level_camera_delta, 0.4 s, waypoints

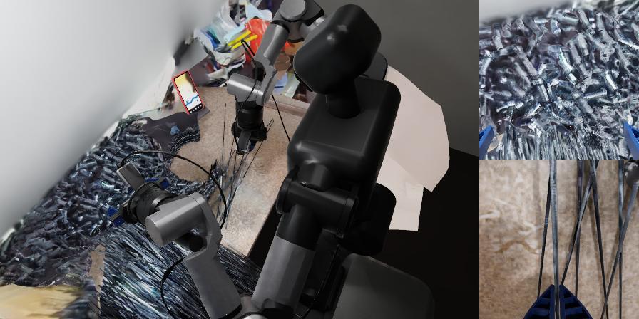R 35 963 802, 0 100 1, -96 0 27, 3. L -290 781 484, -62 57 54, 66 1 75, 102. Camera 1031, 0 79 61, 100 0 0

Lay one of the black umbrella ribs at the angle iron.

R594514495499511500497
